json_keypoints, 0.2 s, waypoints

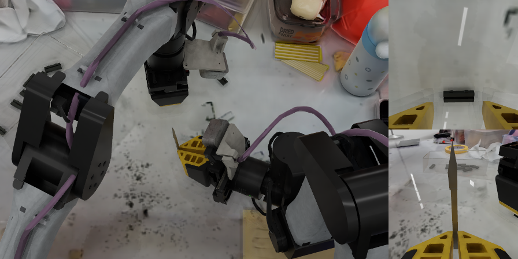R 300 -30 59, 43 88 -19, 90 -44 -2, 4. L 439 -1 24, -1 -1 -100, -99 -15 1, 43. Camera -2 0 866, 39 -5 -92, -3 -100 4
{"right": {"points": [248.7, -136.1, 82.6, 289.6, -25.0, 59.6, 310.8, -35.4, 59.1]}, "left": {"points": [439.4, -0.2, 144.4, 407.5, -5.6, 24.7, 469.5, 3.9, 24.1]}}

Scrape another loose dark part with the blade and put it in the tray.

{"right": {"points": [247.8, -135.8, 82.0, 291.3, -25.7, 59.6, 309.2, -34.7, 59.1]}, "left": {"points": [438.9, 0.2, 133.8, 405.8, -4.2, 14.1, 469.0, 4.6, 13.4]}}
